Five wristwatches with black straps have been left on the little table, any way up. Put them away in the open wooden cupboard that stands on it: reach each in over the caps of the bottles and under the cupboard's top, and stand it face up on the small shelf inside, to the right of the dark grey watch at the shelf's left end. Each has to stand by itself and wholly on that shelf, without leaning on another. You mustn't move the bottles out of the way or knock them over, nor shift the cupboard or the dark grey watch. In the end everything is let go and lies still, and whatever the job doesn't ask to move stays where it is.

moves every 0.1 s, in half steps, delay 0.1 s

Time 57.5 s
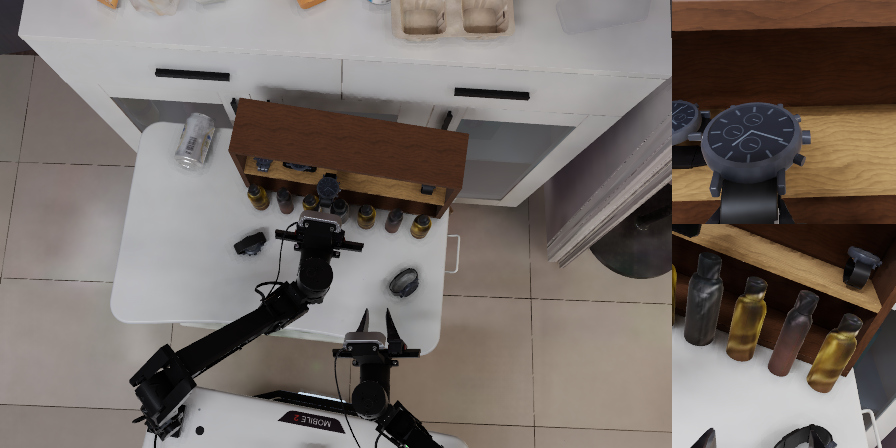C577 R520814280507521598596473499040 L495801331516521597599500484021

hold
L503506517
L505512534
L509522550
L512526550
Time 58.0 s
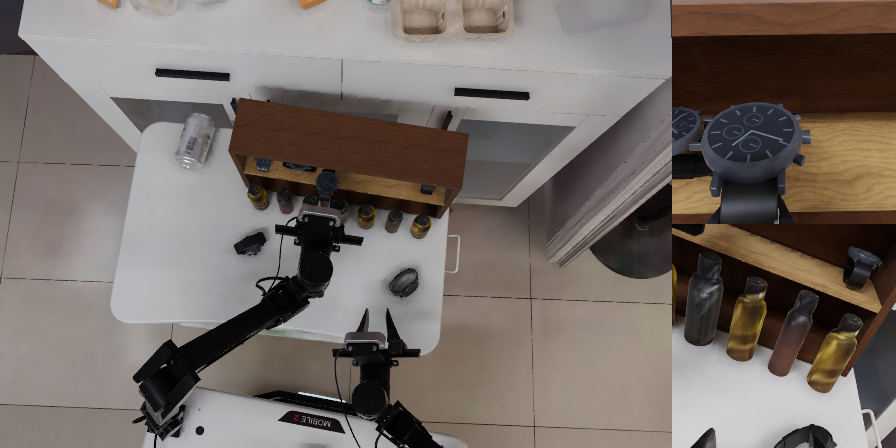C577 R520814280507521598596473499040 L495804338515520597599500485021

L513522543
L512512527
L510510521
L511510520
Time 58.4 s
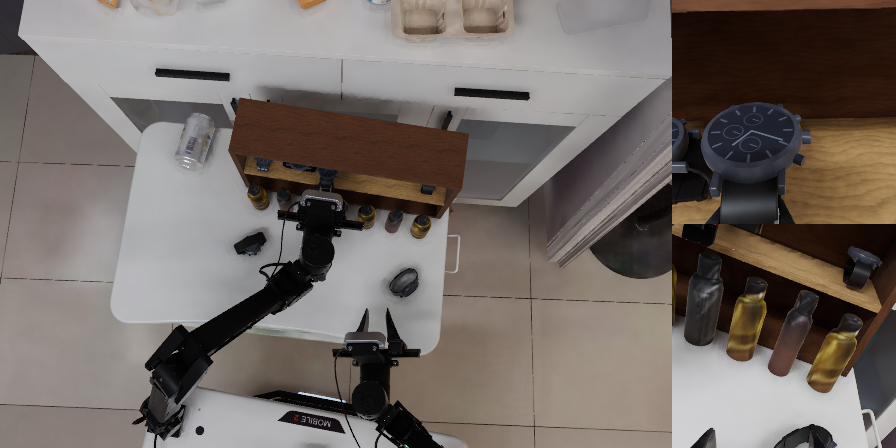C577 R520814280507521598596473499040 L495806343515521597599500485021

L511514520
L508512517
L508510514
L507506510
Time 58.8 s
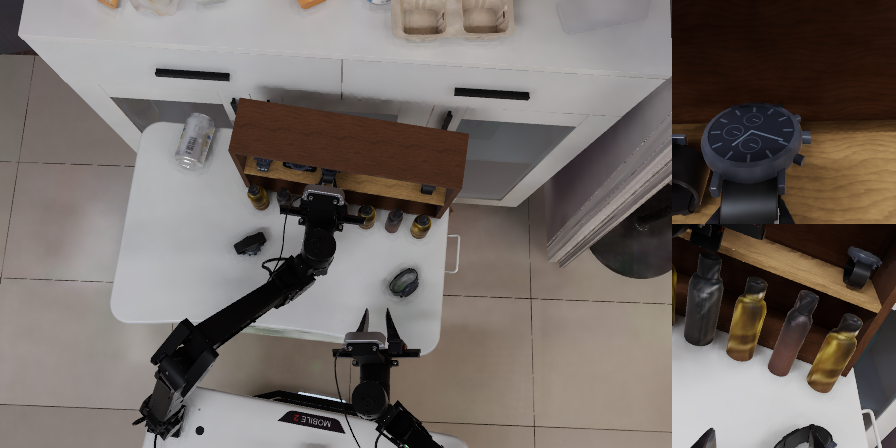C577 R520814280507521598596473499040 L496808346515521597599500485021

L507508510
L508510511
L508510511
L507508507
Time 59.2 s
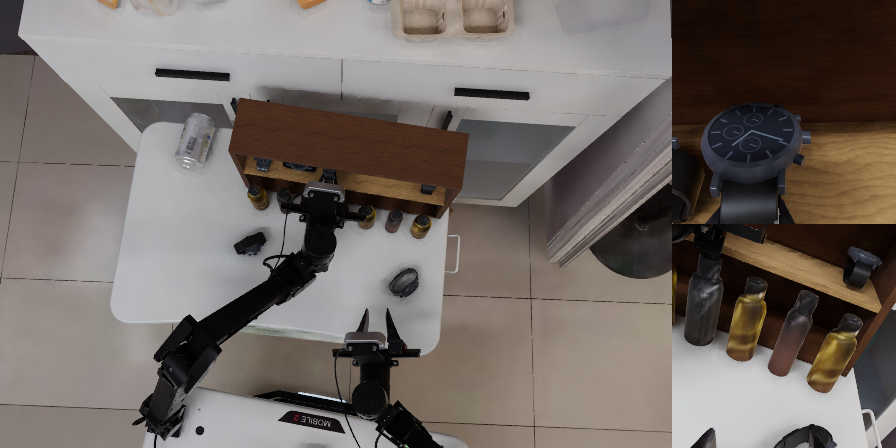C577 R520814280507521598596473499040 L496810348515521597599500485021

L506502503
L507500502
L507502502
L507502502
